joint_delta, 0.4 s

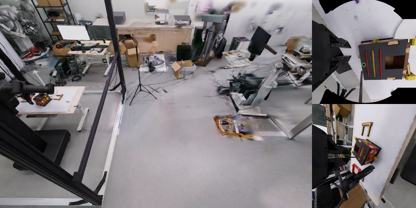R joints -44 -52 85 -144 90 -14 75, 294 -11 237, 60 31 -74, -35 93 10, 14. L joints -36 42 -65 -104 122 58 58, 255 72 87, -9 -27 -96, -38 -88 28, 33. Camera -1253 -1711 1713, 67 -1 -74, -2 -100 0

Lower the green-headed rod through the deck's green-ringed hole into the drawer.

R477526516510524449506486 L500500500500500500500501
